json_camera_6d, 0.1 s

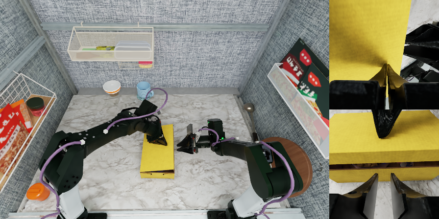R 70 182 780, -98 10 19, 5 -76 65, 21. L 2 155 759, 59 39 71, 80 -39 -46, 0. Camera 806, 1 -65 -76
{"right": {"position": [0.070, 0.182, 0.780], "rotation": [-0.206, -0.648, -0.733, 0.050, -0.755, 0.654], "gripper": 0.021}, "left": {"position": [0.002, 0.155, 0.759], "rotation": [-0.097, -0.837, 0.538, 0.801, -0.387, -0.457], "gripper": 0.000}}

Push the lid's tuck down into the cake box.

{"right": {"position": [0.068, 0.178, 0.775], "rotation": [-0.169, -0.648, -0.743, 0.025, -0.756, 0.654], "gripper": 0.020}, "left": {"position": [0.004, 0.161, 0.765], "rotation": [-0.090, -0.835, 0.543, 0.803, -0.384, -0.457], "gripper": 0.000}}
